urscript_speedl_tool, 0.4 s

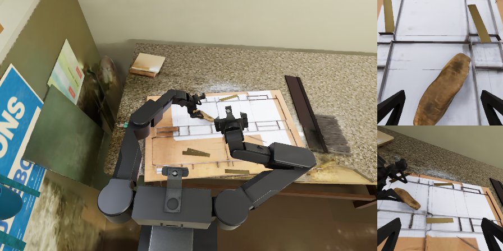R 212 795 596, 6 38 92, 96 -28 5, 100. L 98 1001 793, 70 71 7, 10 0 -100, 94. Camera 1088, 2 83 56, 100 -2 0

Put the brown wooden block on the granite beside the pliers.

speedl(in_tool([0.000, 0.000, 0.000, 0.00, 0.00, 0.00]), a=5) # right
rq_move(2) # right
speedl(in_tool([0.000, 0.002, 0.001, 0.00, 0.00, 0.00]), a=5) # left
rq_move(10) # left
